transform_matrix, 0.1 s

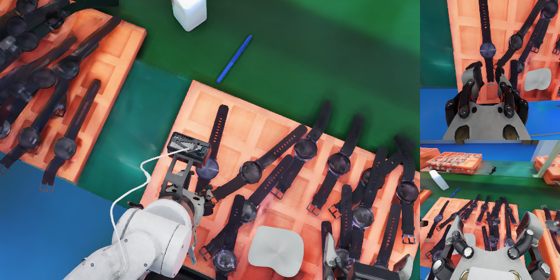R 356 -238 209, 96 16 -25, 16 -99 -1, 120. L 335 58 90, 49 -6 -87, 7 -99 11, 26. Camera 237 -11 1181, 17 8 -98, 40 -91 0
right matrix: 0.250 0.159 0.955 0.356 0.031 -0.987 0.156 -0.238 0.968 -0.009 -0.252 0.209; gripper: 0.120
left matrix: 0.870 0.072 0.487 0.335 0.115 -0.992 -0.059 0.058 0.479 0.107 -0.871 0.090; gripper: 0.026

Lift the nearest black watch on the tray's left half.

left matrix: 0.881 0.062 0.470 0.319 0.104 -0.993 -0.063 0.052 0.462 0.105 -0.880 0.081
